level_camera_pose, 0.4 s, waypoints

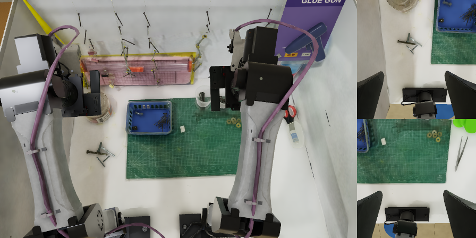R 145 612 308, -2 89 45, 100 1 4, 87. L -239 610 290, -3 89 46, 100 0 6, 87. Camera 920, 1 92 40, 100 -1 0
R536653327498589545600501504087 L440653322497589546600500506087

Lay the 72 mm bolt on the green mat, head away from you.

L440653322492588547599500517087
